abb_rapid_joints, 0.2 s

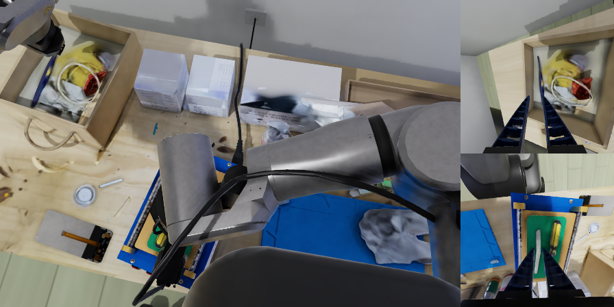R joints -102 -18 90 -102 95 -65 27, 224 118 135, -1 11 -99, 12 99 11, 16. L joints -87 69 -97 -64 -97 -60 -102, 509 485 178, 25 37 -89, -12 -91 -41, 25. Camera 131 23 848, 31 5 -95, 17 -99 0
T_ROB_R: MoveAbsJ [-102.1,-17.6,90.2,-102.3,94.6,-65.0,26.5], vmax, fine, tool0;
T_ROB_R: g_MoveTo 16.4;
T_ROB_L: MoveAbsJ [-86.8,69.3,-96.5,-64.5,-96.6,-60.4,-102.4], vmax, fine, tool0;
T_ROB_L: g_MoveTo 24.8;

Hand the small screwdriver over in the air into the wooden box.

T_ROB_R: MoveAbsJ [-105.0,-22.3,86.6,-106.1,90.6,-67.8,28.2], vmax, fine, tool0;
T_ROB_R: g_MoveTo 17.6;
T_ROB_L: g_MoveTo 26.1;
